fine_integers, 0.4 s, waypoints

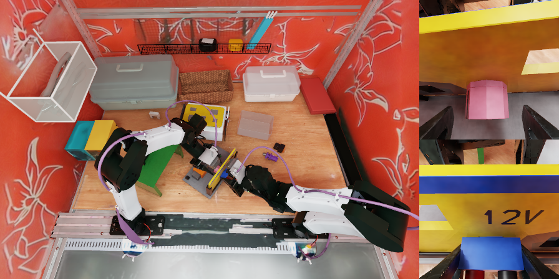R 183 -33 64, 50 71 -50, 82 -57 1, 43. L 213 12 68, -35 -65 -67, -82 57 -12, 55. Camera -117 12 845, 51 3 -86, 2 -100 -2
18314,-3346,6448,-21038,-11136,-12296,4342,21320,1235,6824,10541,-21514,6146,5536

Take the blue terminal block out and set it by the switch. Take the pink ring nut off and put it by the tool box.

18224,-3425,6258,-21085,-11189,-12176,0,21358,1214,6844,10623,-21480,6117,5162
